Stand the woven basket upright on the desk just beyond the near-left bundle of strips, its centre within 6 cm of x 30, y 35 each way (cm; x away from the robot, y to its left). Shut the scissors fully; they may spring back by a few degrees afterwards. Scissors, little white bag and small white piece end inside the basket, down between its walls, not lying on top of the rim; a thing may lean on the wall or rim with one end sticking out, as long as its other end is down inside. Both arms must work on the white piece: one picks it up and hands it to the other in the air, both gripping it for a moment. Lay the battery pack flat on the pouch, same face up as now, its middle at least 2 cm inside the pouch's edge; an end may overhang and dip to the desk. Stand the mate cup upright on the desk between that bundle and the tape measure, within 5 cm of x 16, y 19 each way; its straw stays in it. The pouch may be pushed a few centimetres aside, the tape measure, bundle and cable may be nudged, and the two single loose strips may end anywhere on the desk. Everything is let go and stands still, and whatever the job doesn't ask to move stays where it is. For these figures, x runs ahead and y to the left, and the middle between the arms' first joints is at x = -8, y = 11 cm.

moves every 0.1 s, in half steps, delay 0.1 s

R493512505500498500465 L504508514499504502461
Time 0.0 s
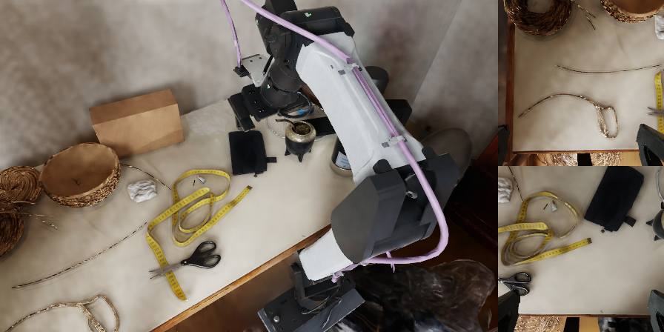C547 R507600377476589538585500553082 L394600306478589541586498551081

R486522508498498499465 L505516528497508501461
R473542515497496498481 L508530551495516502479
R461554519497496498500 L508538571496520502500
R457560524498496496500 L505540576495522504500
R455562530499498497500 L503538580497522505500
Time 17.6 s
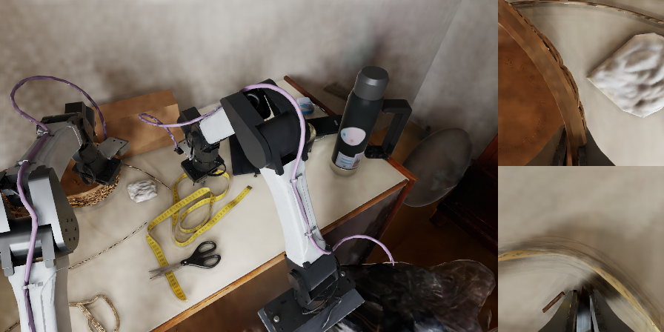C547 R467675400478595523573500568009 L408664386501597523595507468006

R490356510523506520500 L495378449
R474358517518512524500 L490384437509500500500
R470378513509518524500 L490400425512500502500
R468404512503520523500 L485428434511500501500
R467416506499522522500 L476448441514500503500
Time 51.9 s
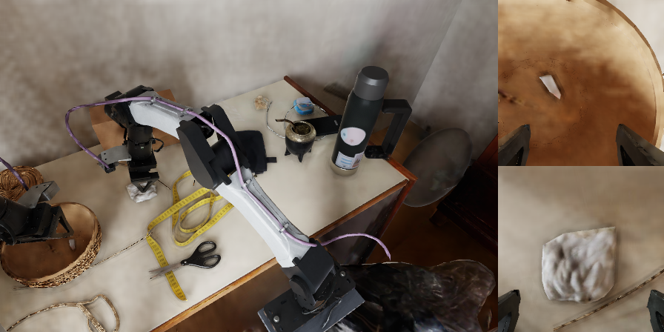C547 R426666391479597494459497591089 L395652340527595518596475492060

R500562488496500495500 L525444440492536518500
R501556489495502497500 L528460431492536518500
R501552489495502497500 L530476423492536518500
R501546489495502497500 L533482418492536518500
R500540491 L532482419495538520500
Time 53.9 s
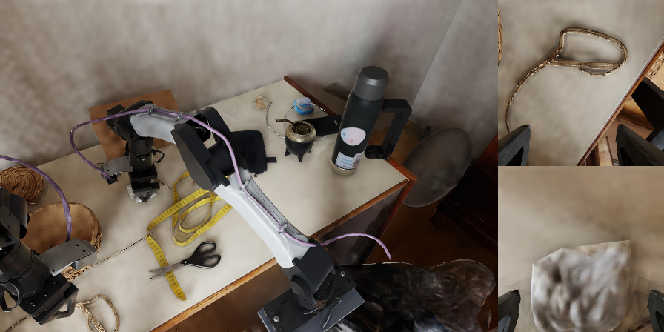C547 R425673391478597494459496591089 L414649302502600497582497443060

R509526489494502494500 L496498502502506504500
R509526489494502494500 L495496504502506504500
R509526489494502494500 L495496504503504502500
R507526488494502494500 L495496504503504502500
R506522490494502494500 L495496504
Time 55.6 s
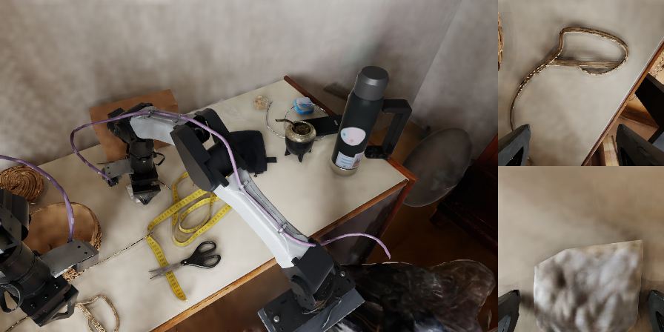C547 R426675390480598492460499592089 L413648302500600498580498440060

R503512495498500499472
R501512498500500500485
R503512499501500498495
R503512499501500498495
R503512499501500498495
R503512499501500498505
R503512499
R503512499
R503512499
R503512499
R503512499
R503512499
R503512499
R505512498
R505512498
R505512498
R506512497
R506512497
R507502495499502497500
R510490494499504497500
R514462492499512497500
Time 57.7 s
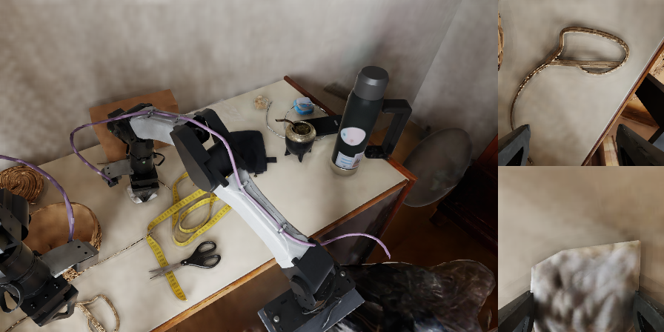C547 R425675389480598492460500592066 L413648302500600498580498440060

R517432491501516498500
R515400481500522500500
R511368476501526503500
R487338467506530510500
R480354479510524515500
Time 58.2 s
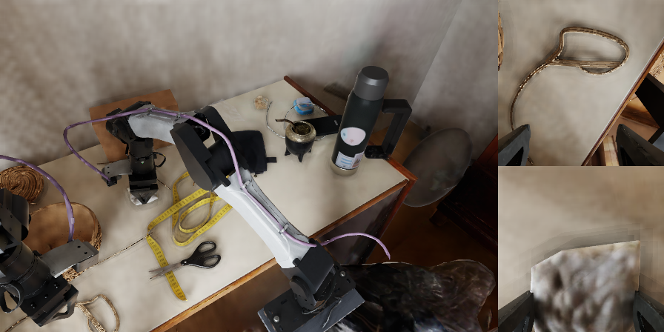C547 R427666384481598490473505596066 L413648302500600498580499440060

R467352472511524518500
R455356461510528519500
R445350448509534521500
R454364464510526522500
R453376466512526523500
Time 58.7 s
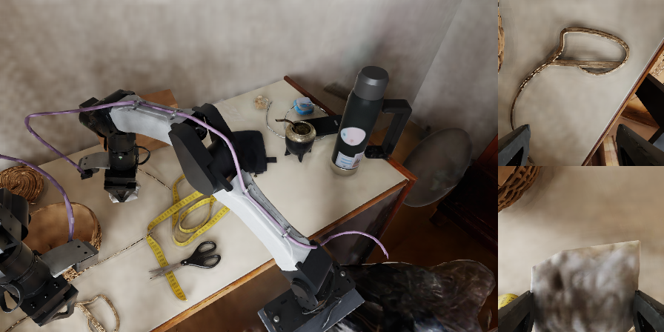C547 R418654373476597492484504599066 L413648302500600498580499440060

R455392470510526522500
R448400466509528524500
R440406459511528525500
R429406451514528528500
R425404453514528531500
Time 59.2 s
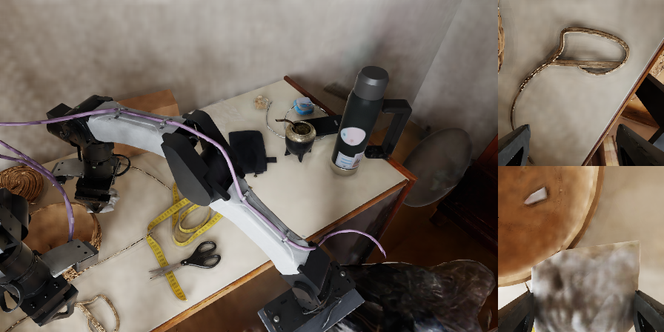C547 R410651361474596494496505600066 L413648302500600498580499440060

R442406476514524531500
R444406482513524530500
R440408480513526530500
R430408469513528533500
R438412476513522530500
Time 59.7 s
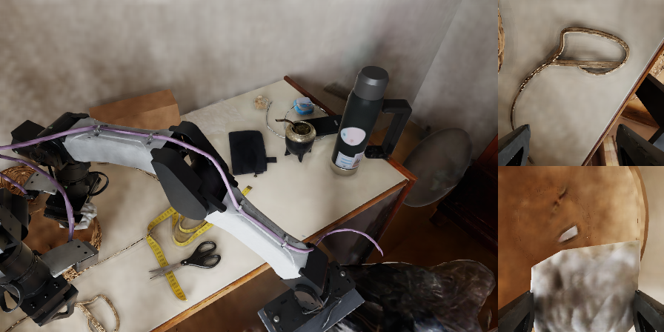C547 R401648350468595500508503600066 L413648302500600498580499440060

R436436475512522527500
R436456480509524524500
R446466497509520521500
R461470508508516518500
R477462519507510516500
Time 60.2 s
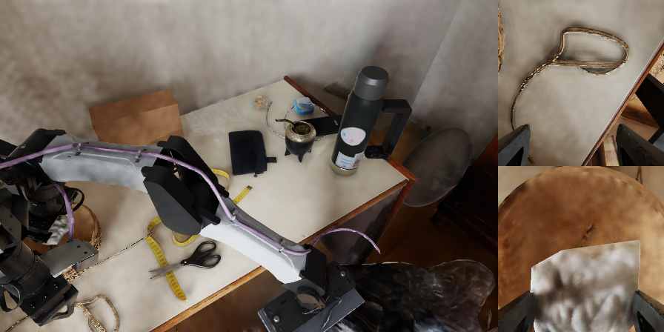C547 R393647341463593503515503599066 L413648302500600498580499440060

R481452526509510517500
R482452527509508517500
R483452525509506517500
R483452525510506515500
R484454523510504515500
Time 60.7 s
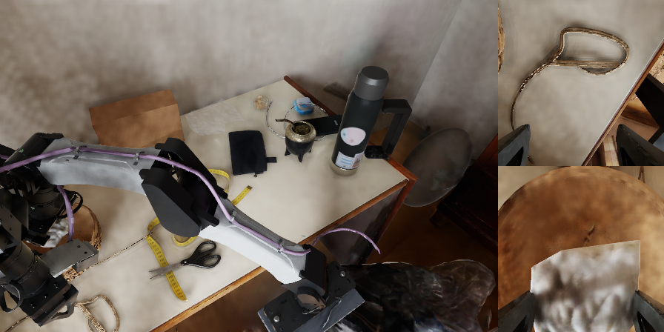C547 R393647341462592504517503599066 L413648302500600498580499440060

R484454523508504514500
R484454523508504514500
R484454523508504514500
R485454522508504514500
R487456523508504514500
R487456523508504514500
R487456523508504514500
R487456523508504514500
R487456523508504514500
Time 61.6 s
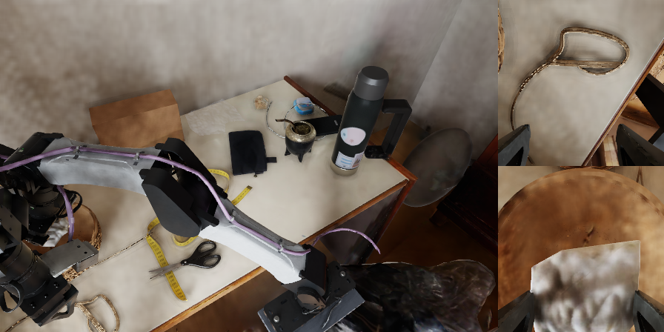C547 R392647342462592505517502599066 L413648302500600498580499440060

R488458521506504513500
R489460515506502510500
R492462509504502509500
R493462508504502509500
R497468505503500506500
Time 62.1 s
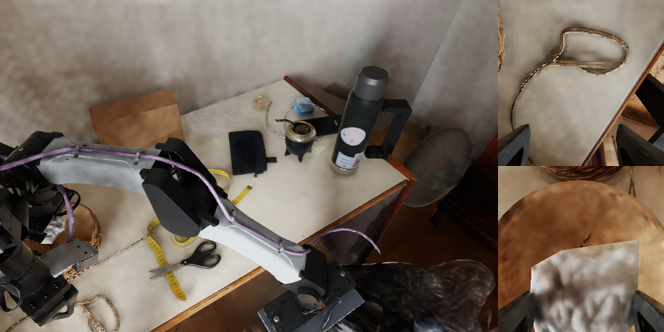C547 R391646343460591507518500598066 L413648302500600498580499440060

R497468505502500508500
R497468505502500508500
R497468505502500508500
R498468503503500506500
R498466503503500506500
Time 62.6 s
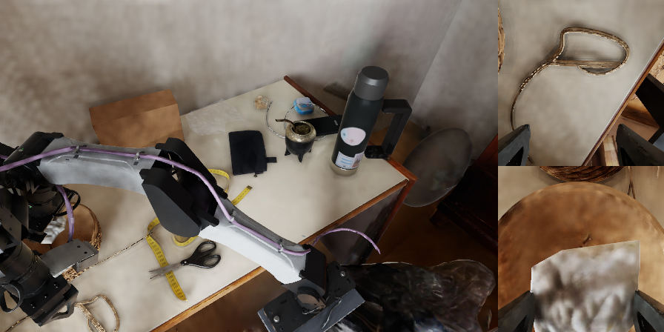C547 R391646343459591507518500598066 L413648302500600498580499440060

R500466504503500506500
R499466506503500506500
R500466504502500505500
R498466503502500505500
R498466503502500505500 L493500489500498500500
R498468503502500505500 L482500478500494500500
R499486502 L466500458500488500500
R497498501 L457500439500484500500
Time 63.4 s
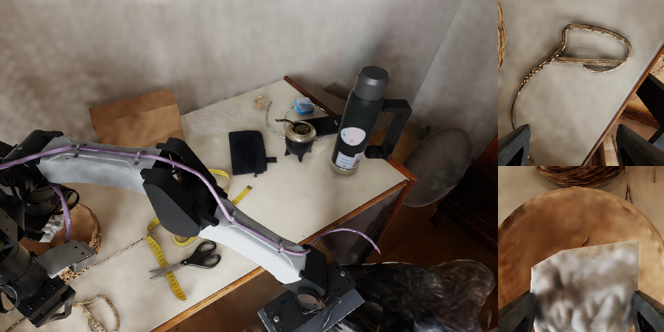C547 R390644343458591508518500598066 L410648301500600499582499443060

R492526498500502500500 L464504438498488499500
R488546498499502497500 L476506445497494498500
R484560500 L493508464
R486576501498502495500 L502508476
R490578501499502493500 L508508482
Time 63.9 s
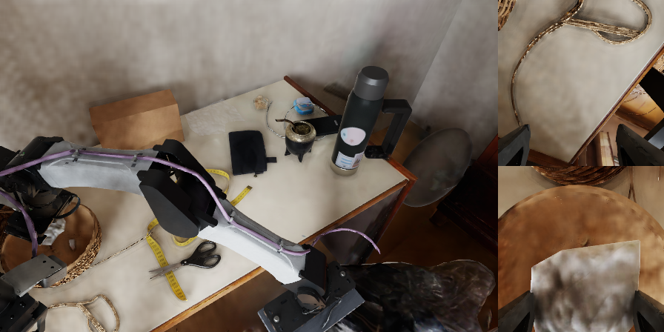C547 R389651343459591508519500598066 L404647293499600500586501449060

R491554500 L509508484
R494540499 L509508484
R494532499 L509508484
R495536497499500497500 L509508484
R495532497 L509508484
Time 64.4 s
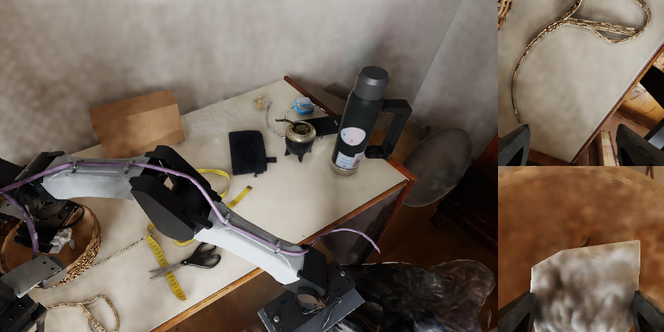C547 R388659344461592508519500598066 L404648293499600500586500448060

R495532497 L507506488
R495526497 L504502493
R495524497 L502500497
R498530496
R500532496
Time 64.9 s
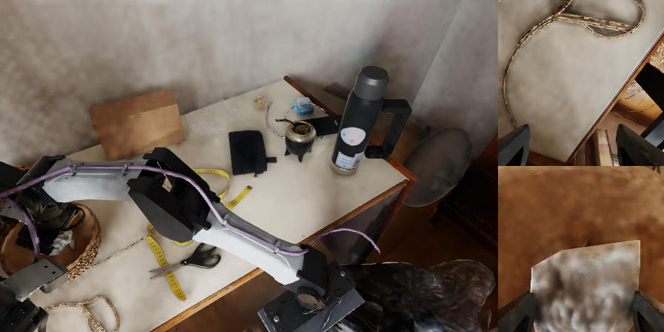C547 R388661344461592508519500598066 L405648292500600498586499448060

R500530496
R500526496
R500524496
R500520496
R502520497
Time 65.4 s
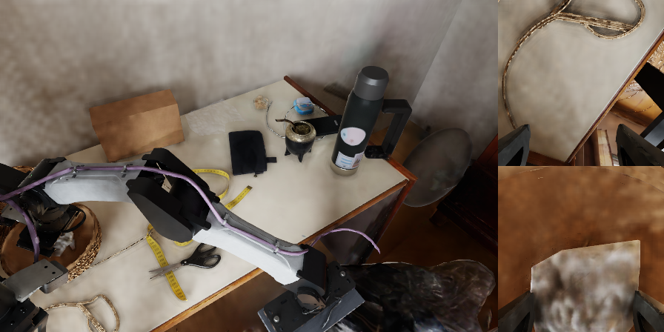C547 R387663344461592508519500598066 L405648291500600498586499448060

R502522497
R502520497
R502520497
R502522497
R503522495
R502520497
R502522497
R503520495
R503520495
R502520497
R502526497498500495500
R503532495499500493500
R502536497499500493500
R500532496499500493500
R499518497
R498510496
R500504496
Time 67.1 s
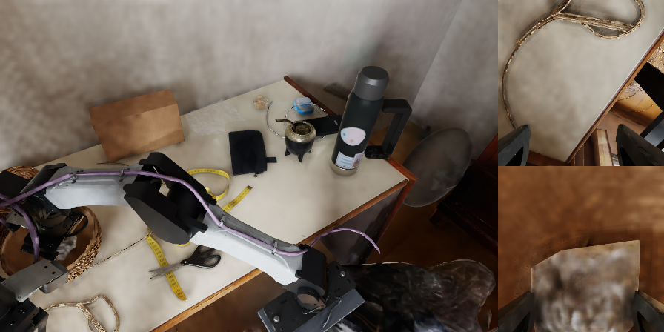C547 R388667344464593507519500598066 L405648291500600498586499448060

R500504496
R500506496
R500506496
R500506496
R500508496
R500508496
R500508496
R503508495
R503510495
R503510495
R503510495
R503508495499500497514 L500500500500500500524
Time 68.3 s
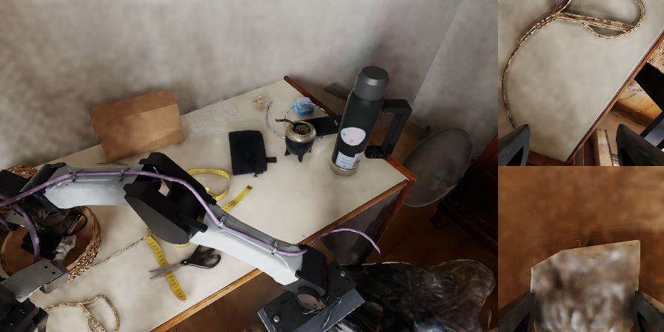C547 R387667344463593507519500598066 L405648291500600498586499448060

R503508495499500497511 L500500500500500500524
R506494494499500497507 L500500500500500500513
R507480495
R511450493500500500500
R513420494500500504500
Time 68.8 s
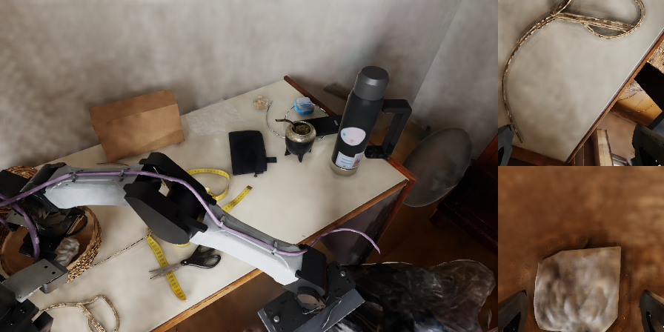C547 R388667344465593507519500598078 L405648291500600498586499448084

R508404493502500508500
R509376496502500513500
R513364498502500513500
R515372497503500511500
R531384511502504508500
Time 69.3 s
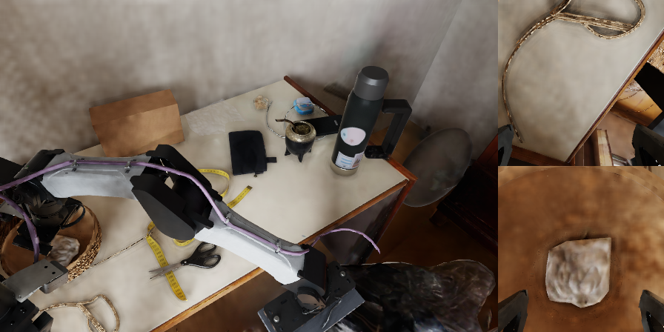C547 R390654343462592508520500598078 L405648291500600498586499448084

R548394525502506505500
R552410530501506503500
R563428543500508500500
R571448554499510497500
R582458558498510495500
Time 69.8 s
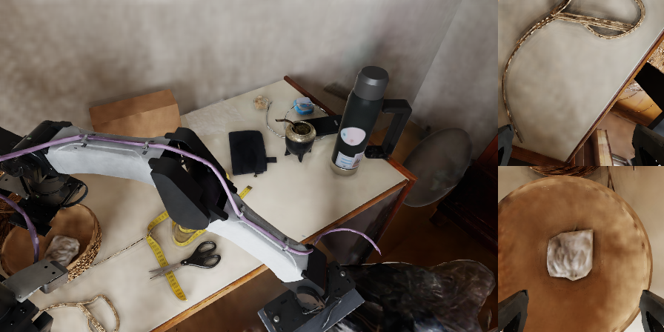C547 R398641348461592510524500597078 L405648291500600498586499448084

R561460542499506497500
R558454540501506498500
R560452541501504498500
R575454547501506498500
R562458537
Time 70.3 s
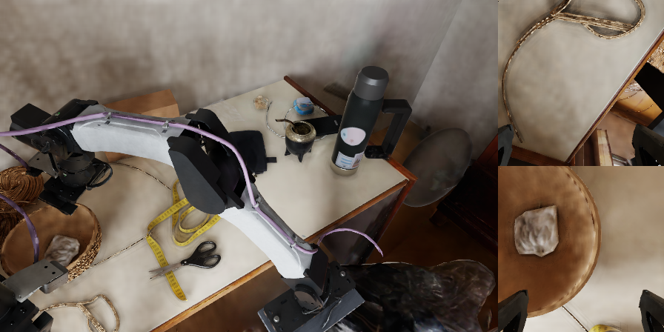C547 R410638358466593512531499595078 L405648291500600498586499448084

R564456541501506498500
R561454542501504498500
R573458546500506496500
R564462534
R569464537499504497500
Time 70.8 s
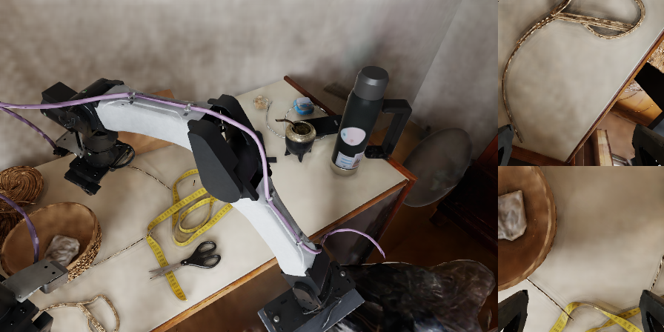C547 R421634369469594515538498593078 L405648291500600498586499448084

R573466534499504497500
R581466539498506495500
R564466529
R567468529498504499500
R573474525498502496500
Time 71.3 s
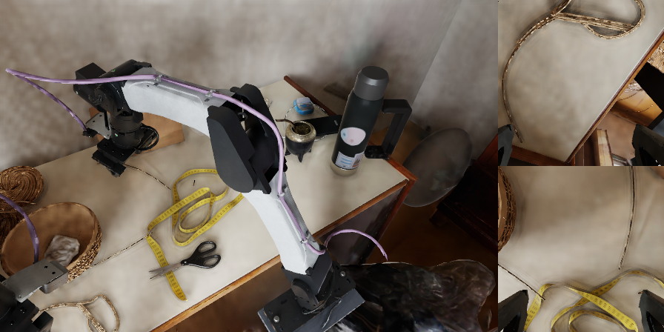C547 R434632379474595517544496590078 L405648291500600498586499448084

R583476531498504496500
R566474526
R569474525498502499500
R570474523498502499500
R580476529498504496500
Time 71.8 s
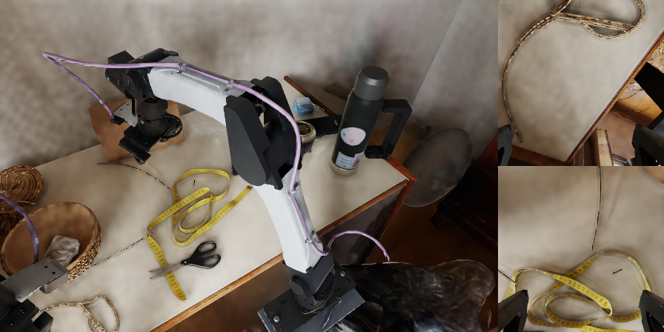C547 R446631386477596518548495587078 L405648291500600498586499448084

R564476520
R568476522497502498500
R571478522498502496500
R580478525498504496500
R566478517
